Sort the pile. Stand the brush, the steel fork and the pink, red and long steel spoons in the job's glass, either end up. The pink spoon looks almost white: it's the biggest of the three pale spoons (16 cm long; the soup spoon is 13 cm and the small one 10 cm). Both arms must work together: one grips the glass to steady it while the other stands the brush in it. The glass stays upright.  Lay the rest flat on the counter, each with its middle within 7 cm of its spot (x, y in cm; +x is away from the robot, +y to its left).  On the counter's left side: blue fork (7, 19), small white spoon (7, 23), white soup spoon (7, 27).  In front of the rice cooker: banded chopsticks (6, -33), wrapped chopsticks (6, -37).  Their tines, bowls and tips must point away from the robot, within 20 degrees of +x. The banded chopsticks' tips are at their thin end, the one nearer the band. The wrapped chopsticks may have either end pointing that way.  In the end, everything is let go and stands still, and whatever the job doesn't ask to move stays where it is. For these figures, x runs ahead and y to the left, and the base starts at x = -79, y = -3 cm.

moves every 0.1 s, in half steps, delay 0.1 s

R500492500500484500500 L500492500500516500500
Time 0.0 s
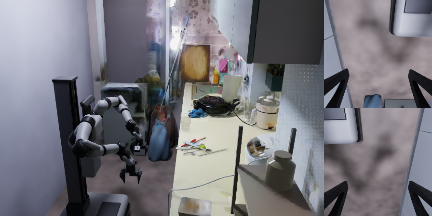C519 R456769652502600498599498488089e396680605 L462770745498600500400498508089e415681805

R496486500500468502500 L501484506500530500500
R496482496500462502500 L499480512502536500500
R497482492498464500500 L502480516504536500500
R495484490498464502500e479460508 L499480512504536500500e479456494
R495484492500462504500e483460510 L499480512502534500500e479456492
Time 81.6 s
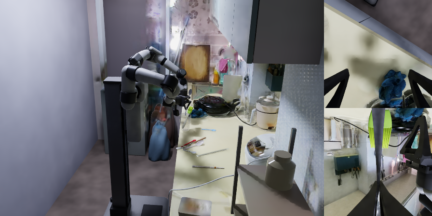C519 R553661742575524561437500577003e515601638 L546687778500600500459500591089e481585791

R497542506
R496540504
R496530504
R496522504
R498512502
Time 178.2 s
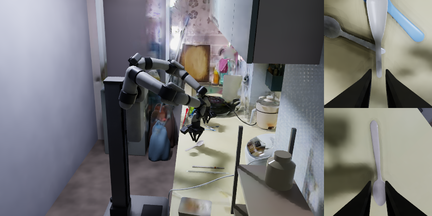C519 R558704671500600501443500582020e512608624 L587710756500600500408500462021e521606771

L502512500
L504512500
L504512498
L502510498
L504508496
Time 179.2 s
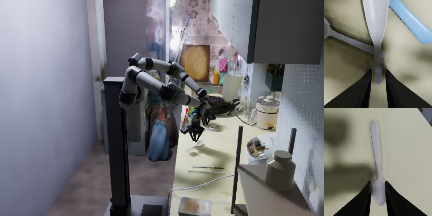C519 R558704671500600501443500582020e512608624 L586714757500600501408500462021e521608771

L500500500
hold
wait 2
L502500498500500500479
L500500500500500502479
L498500498500500502492
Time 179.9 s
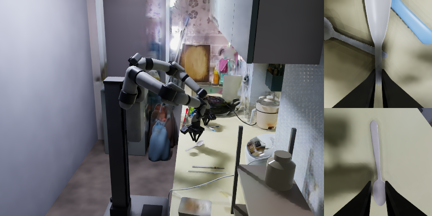C519 R558704671500600501443500582020e512608624 L587714757501600501408501462008e521608771

L498500500500500502492
L498500498500500502492
L498490498
L498480498
L498454498
L496432500
L498450502
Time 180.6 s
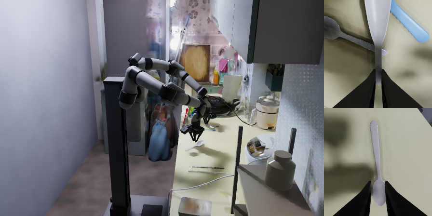C519 R558704671500600501443500582020e512608624 L587709756501600501407501463008e521606771

L499480506
L490502501
L490504501
L492500501
L492502501
L492500501
L490502501
L492502501
L492500501
L492500501
L492502501
L492500501
L492500501
L492500501
L492500501
L492500501
L494500501
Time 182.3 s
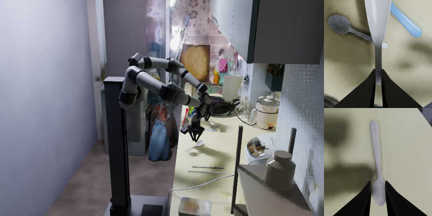C519 R558704671500600501443500582020e512608624 L588704757501600501407501462008e520602771

hold
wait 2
L498500502500484500493
L500502504500470500493
L508502503500464496493
L511502507500464496493
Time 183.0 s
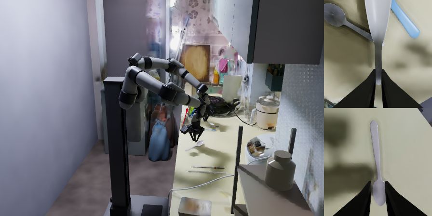C519 R558704671500600501443500582020e512608624 L586705758499600500415499447008e520604772

L509502505500464496492
L509504505502464498493
L509502505502464498493
L509502505502466496493
L507504505502466498493
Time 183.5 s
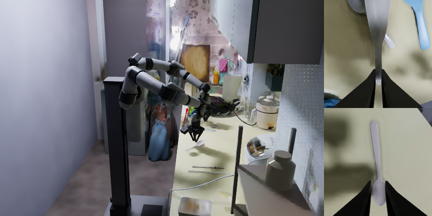C519 R558704671500600501443500582020e512608624 L586706759500600500437500423008e522608771

L507504507502464498493
L507504507502464498493
L505504506500464498493
L505508506502464498493
L505512508502464500493
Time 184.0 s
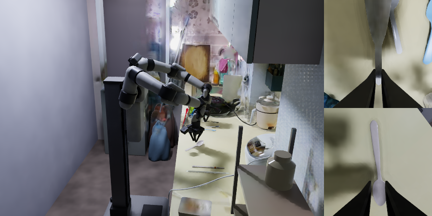C519 R558704671500600501443500582020e512608624 L586707760500600499462499408008e523612772

L505516506502464500493
L504518504502464500493
L504518502502478498493
L506518501502494498493
L506512501e508492477
